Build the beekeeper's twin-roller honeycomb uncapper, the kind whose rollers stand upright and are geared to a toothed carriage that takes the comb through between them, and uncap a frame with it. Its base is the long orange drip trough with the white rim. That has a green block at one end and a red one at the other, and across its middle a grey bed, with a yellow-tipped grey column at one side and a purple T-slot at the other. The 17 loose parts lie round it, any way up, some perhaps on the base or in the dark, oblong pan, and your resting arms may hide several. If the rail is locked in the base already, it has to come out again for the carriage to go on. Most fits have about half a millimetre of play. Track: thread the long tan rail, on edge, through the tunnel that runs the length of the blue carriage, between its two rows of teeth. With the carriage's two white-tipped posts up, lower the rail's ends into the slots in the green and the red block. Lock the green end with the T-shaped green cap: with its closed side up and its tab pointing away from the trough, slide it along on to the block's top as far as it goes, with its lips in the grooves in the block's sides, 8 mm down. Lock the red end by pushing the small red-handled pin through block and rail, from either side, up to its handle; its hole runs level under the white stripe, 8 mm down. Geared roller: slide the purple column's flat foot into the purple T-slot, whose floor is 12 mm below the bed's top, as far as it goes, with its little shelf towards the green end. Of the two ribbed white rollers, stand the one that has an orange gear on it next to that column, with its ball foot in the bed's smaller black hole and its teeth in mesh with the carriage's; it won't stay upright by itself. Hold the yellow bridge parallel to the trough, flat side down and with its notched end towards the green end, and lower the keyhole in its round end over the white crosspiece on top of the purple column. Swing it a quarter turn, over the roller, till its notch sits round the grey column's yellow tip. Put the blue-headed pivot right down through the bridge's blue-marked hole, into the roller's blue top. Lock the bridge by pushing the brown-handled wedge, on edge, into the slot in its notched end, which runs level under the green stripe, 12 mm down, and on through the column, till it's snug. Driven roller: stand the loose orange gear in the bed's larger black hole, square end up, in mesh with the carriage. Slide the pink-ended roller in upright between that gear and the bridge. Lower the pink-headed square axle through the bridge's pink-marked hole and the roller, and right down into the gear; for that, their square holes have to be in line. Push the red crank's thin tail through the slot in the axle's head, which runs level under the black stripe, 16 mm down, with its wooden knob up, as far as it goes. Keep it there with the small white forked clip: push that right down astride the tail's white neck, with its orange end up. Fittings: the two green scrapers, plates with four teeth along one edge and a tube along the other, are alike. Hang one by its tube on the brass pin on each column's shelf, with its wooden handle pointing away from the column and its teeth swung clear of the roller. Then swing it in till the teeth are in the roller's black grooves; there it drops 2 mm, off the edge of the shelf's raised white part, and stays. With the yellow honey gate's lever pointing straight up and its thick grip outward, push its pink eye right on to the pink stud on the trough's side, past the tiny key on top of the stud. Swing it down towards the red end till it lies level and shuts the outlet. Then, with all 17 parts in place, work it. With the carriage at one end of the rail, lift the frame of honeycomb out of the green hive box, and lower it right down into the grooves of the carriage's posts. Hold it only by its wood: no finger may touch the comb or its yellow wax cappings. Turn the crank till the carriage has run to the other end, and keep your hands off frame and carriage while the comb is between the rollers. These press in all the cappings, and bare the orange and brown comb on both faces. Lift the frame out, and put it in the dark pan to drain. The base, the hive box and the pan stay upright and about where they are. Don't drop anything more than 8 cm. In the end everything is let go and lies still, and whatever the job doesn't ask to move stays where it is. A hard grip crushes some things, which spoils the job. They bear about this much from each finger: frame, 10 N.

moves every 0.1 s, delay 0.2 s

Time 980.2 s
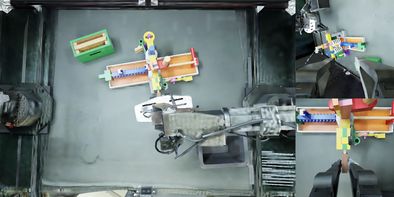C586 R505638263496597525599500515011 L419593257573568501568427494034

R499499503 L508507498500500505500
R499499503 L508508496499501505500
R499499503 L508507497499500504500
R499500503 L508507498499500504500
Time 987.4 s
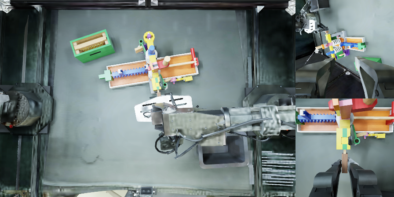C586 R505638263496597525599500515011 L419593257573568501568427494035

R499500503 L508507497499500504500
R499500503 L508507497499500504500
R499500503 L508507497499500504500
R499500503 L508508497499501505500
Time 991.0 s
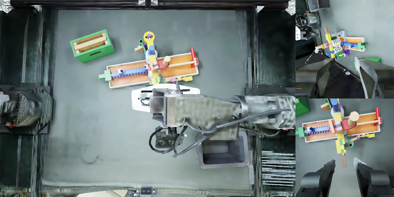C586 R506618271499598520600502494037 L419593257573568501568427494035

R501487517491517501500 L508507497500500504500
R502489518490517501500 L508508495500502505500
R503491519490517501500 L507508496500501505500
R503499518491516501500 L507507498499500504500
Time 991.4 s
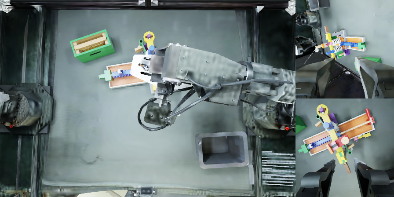C586 R508612282501599511595502470037 L420593257574568501568427494035

R502505514492513501500 L507507498499500504500
R499508507493509501500 L508507498499499504500
R497511498495504501500 L508507498499500504500
R496512492497500501500 L508507496499501504500
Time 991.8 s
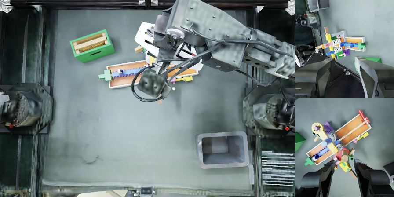C586 R511613292502600503588500452037 L419593257573568502568427495035

R496514489498498500500 L508507497499500504500
R497512488498498500500 L508508497499500505500
R498510488498498500500 L508507497500500505500
R498508487498498500500 L508508497499501505500
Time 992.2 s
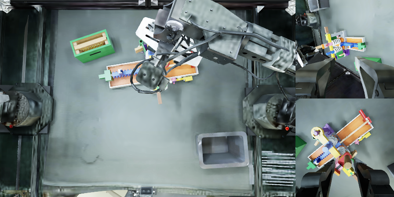C586 R511617293501600503587501450037 L419593257573568501568427495035

R498507488 L508507495500502504500
R498506487 L508507498499499504500
R498504487 L509507497499500504500
R498500487 L508507496499501504500
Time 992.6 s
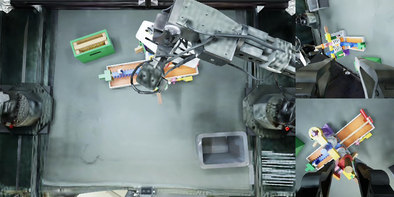C586 R511620293501600502587500450037 L419593257573568502568427495035

R498499487 L508507497499500504500
R499499487 L508507498500500504500
R498498487 L508507497500500504500
R498498487 L508507497499500504500
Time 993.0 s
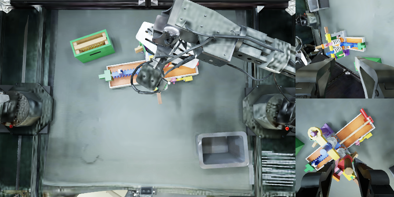C586 R511621293501600502587500450037 L419593257573568502568427494035

R498498487 L508508495499501505500
R498498487 L508508497499500505500
R498497487 L507507497500500504500
R498498487 L507507498500500504500
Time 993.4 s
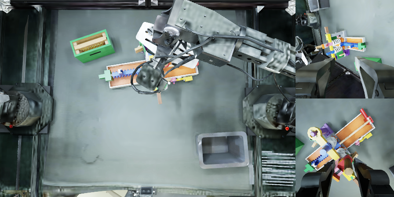C586 R511621293501600502587500450037 L419593257573568501568427494035

R498498487 L508508496500501505500
R498498487 L507508496499501505500
R498498487 L508508497499500505500
R498498487 L508507498499499504500
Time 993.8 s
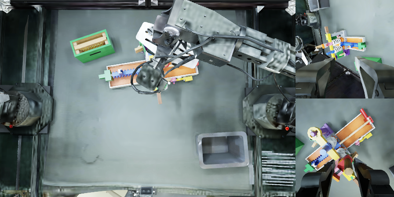C586 R511621293501600502587500450037 L419593257573568501568427494035

R498498487 L508507497499500504500
R498498487 L508507497500501504500
R498498487 L508507497500501504500
R498498487 L508507497499501504500
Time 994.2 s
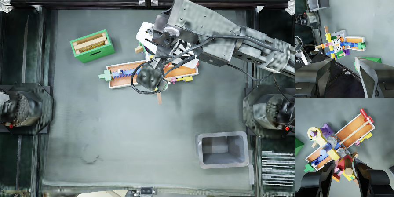C586 R511621293501600502587500450037 L419593257573568502568427494035

R498498487 L508507497499500504500
R498497487 L508507498499499504500
R498498487 L508508497499500505500
R498497487 L508508495499501505500
R498498487 L508507496499501504500
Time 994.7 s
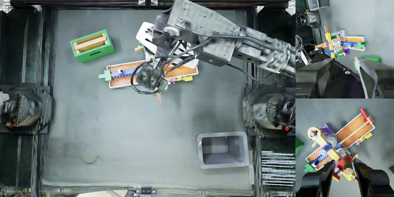C586 R511621293501600502587500450037 L419593257573568502568427494035

R498498487 L508507496499501504500
R498498487 L508507496499501505500
R498498487 L508508498499500505500
R500498483497497500500 L508507498500500504500
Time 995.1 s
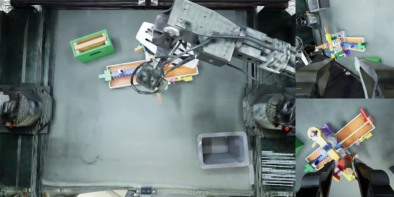C586 R511621293501600502587500450037 L419593257573568501568427494035

R502497480497496500500 L508507498499500504500
R503497478497496499500 L508507496499501504500
R501496480497496500500 L508507497499500504500
R500497481498496500500 L508507498500500504500
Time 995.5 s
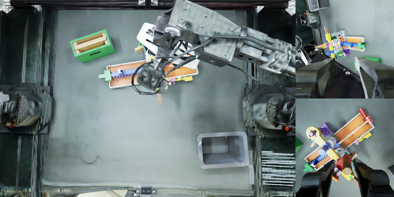C586 R512621292501600502587500450037 L419593257573568501568427494035

R499498483498497500500 L508507497499500504500
R497498487 L508507495499501504500
R496498490498499501500 L508507496499501504500
R494499493 L508508496500501505500
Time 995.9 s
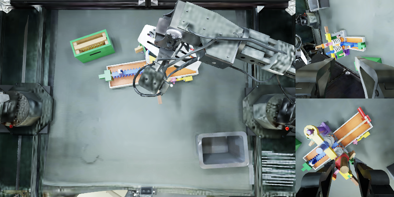C586 R512621291502600501587499451037 L419593257573568502568427495035

R494499493 L508508497500500505500
R494499492 L508508497499500505500
R495500491 L508507496499501504500
R495500490 L508507497499500504500
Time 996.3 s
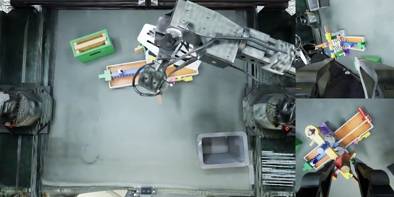C586 R512620292501600501587500451037 L419593257573568501568427494035

R495500490 L508507498500500504500
R496500490 L508507497500501505500
R496500490 L508508496499501505500
R496500490 L508507496499501504500
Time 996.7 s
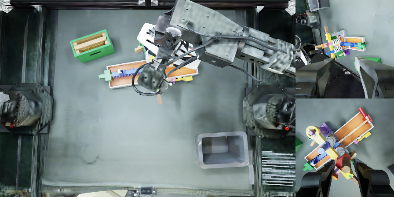C586 R512620292501600501587500451037 L419593257573568502568427495035

R496500490 L508507498499500504500
R496500490 L508507498500500504500
R496500492 L508507498499500504500
R497501493 L508508497499500505500
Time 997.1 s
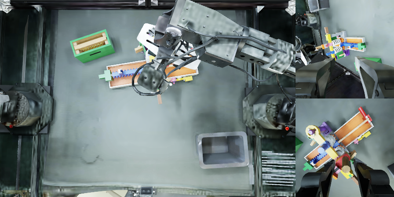C586 R511620292501600500587499451037 L419593257573568502568427494035

R498501494 L508508496499500505500
R498501495 L508507497500500504500
R498501495 L508507496500502504500
R499501495 L508508496500502505500
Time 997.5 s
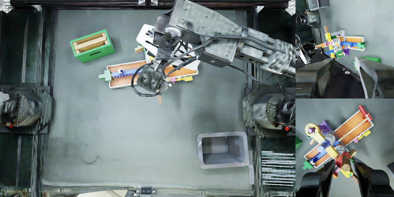C586 R511621291501600500587499451037 L419593257573568502568427495035

R499501495 L508508498499500505500
R499501495 L508507498499499504500
R499501495 L508507497499500504500
R499501495 L508507496499501504500
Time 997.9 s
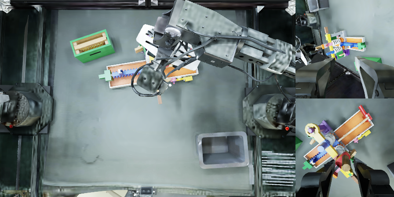C586 R511621291501600500587499451037 L419593258573568502568427494035

R499501496 L508507496499500504500
L508507497499500504500
L508507496499501504500
L508508496499501505500
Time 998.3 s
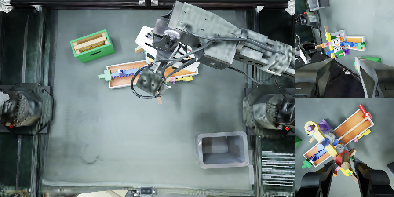C586 R511621290501600500588499452037 L419593257573568502568427494035

L508508497499500505500
L508507498499500504500
L508507497500500504500
R500500500500501500494 L508507498499500504500
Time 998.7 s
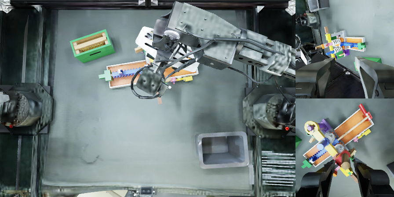C586 R511621290501600499588499452037 L419593257573568501568427494035

R500499500500501500494 L508507496499501504500
R501499500500501500488 L508508497499500505500
R500499500500501500488 L508508497500500505500
R500499501500501500488 L508507497500500504500
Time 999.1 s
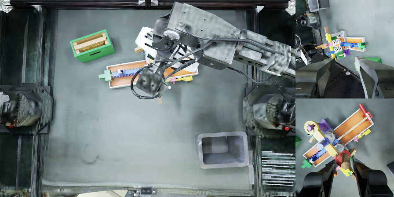C586 R511621290501600499587499452028 L419593257573568501568427494035

R500499501500500500489 L508507496500501504500
R500499501500500500493 L508507496500501505500
L507508497499500505500
L507507497499500504500
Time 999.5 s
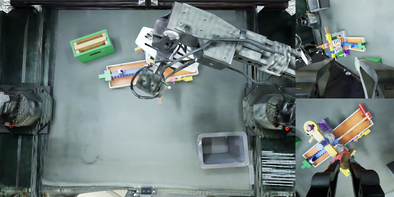C586 R511621290501600499587498451016 L420593257573568501568427494035

L508507498499500504500
R500499501501500501506 L508507497500500504500
L508507498499500504500
L508508496499501505500
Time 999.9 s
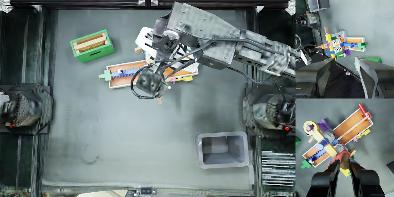C586 R511621290501600499587498451016 L419593257573568502568427495035

L508508497499500505500
L508507498499500504500
L508507496499501504500
L508507497499500504500
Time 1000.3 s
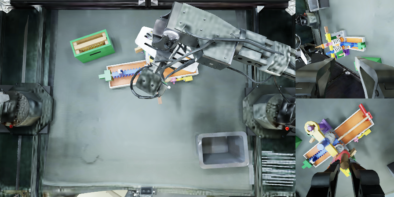C586 R510621290501600500587499451016 L419593257573568501568427494035

L508507497499500504500
L508507497499500504500
L508508497500501505500
L508508497500501505500
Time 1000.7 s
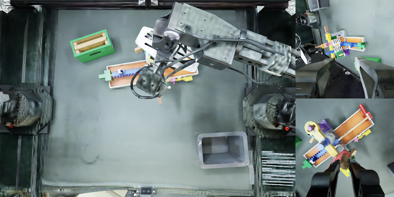C586 R511621290501600500587499451016 L419593257573568501568427495035

L508507496499501504500
L508507496499501504500
L508507497499500504500
L508508498499500505500
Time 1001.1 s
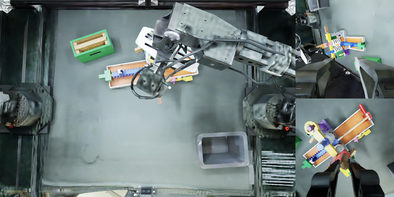C586 R511621290501600500587499451016 L419593257573568501568427494035

L508508498499500505500
L508507498499500504500
L508507498499500504500
L508507497499500504500
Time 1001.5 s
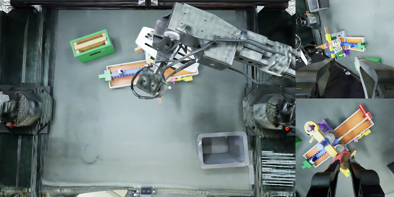C586 R511621290501600500587499451016 L419593257573568501568427494035

L508508497499500505500
L508508497499501505500
L508507496499501504500
L508507498499500504500
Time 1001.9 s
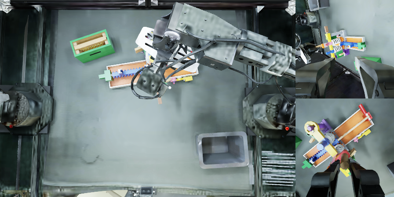C586 R511621290501600500587499451016 L419593257573568501568427494035

L508507497499500504500
L508507497499500504500
L508508497499500505500
L508507496499501504500
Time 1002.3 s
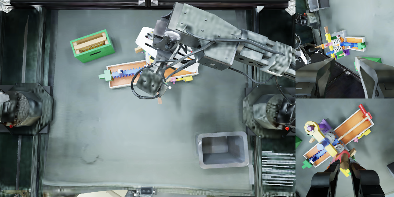C586 R511621290501600500587499451016 L419593257573568502568427495035

R499499502500493500500 L508508497499500505500
R498501504500485500500 L508508497499500505500
R497503505500480500500 L508507497499500504500
R496505507500479500500 L508507496499501504500
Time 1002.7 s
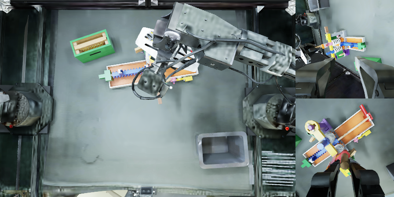C586 R510621290501600500591499459016 L419593257573568502568427495035

R495506508500479500500 L508508496499501505500
R494508508500480500500 L508508497500501505500
R493509510500480500500 L508507497500500504500
R493510509500480499500 L508507497499500504500
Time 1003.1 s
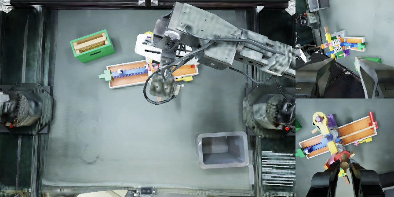C586 R509621290500600500599500486016 L419593257573568501568427494035

R493510508500480499500 L508508496499501505500
R492511507500479499500 L508508497499500505500
R493511506500487499500 L508508498500500505500
R500500500500500500500 L508507497500501504500
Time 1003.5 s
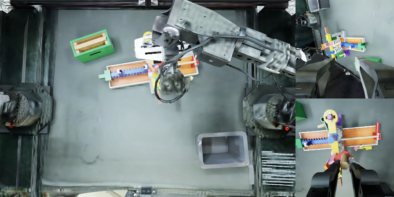C586 R507621291499600501599501513016 L419593257573568501568427495035

R500500500500500500500 L508507497499501504500
L508508496499501505500
L508507498499499504500
L508507497499500504500
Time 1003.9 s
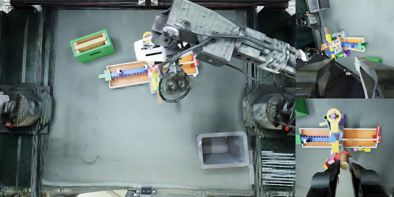C586 R507621291500600501599500516016 L419593257573568501568427494035

L508508496499501505500
R500501502 L508508497500501505500
L508507497500500504500
L508507498499500504500
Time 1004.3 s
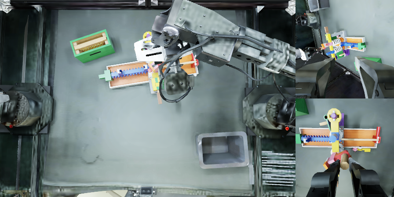C586 R507621291500600501599500517016 L419593257573568501568427494035

L508508496499501505500
L507508498499500505500
L507507497499500504500
L508507497499500505500
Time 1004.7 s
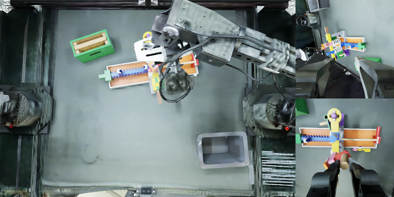C586 R507621291499600501599500517016 L419593257573568501568427494035

L508507497499501504500
L508507497499501504500
L508507497499500504500
L508507498499499504500
